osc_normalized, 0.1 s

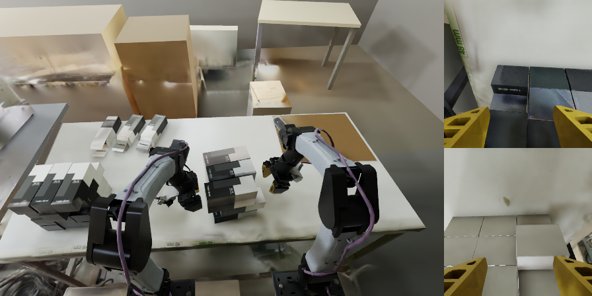R 312 -158 124, -6 38 -92, -99 -16 0, 60. L 271 108 121, -5 -36 -93, 98 15 -11, 60. Camera -95 42 810, 65 -4 -76, -7 -100 -1

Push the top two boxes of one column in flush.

[-0.011, 0.065, 0.000, 0.000, 0.000, 0.000, -0.27, 0.002, -0.068, 0.000, -0.008, -0.014, -0.026, -0.26]
